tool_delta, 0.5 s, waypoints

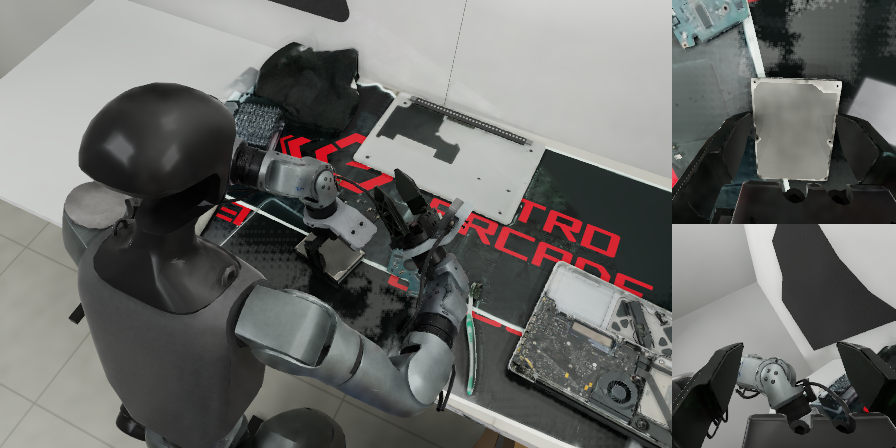R 79 659 525, -50 -58 65, 40 51 76, 81. L 4 842 522, 21 96 -18, -65 0 -76, 71. Camera 864, 0 82 57, 100 0 0

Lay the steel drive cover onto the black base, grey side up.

R500500500500500500501 L500500499499501500511
